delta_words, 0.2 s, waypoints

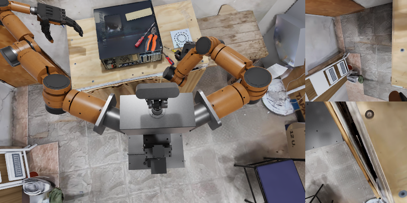R 252 1248 705, 5 100 4, -80 6 -59, 8, tips -99 -81 142, -94 -108 139, -51 -99 131, -38 -90 41, -19 -109 35. L -599 1020 710, -26 81 -52, 52 57 63, 151, tips -94 47 167, -181 206 117, -158 231 115, -36 90 44, -18 109 35. Camera 1280, -1 96 27, 100 1 0

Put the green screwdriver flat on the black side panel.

R up 19 away 1 tipaway 0 close 1t500500500i500500500r500500500l500500501 L right 0 tipaway 0t501500500i501500501m501500501r500500500l500500499
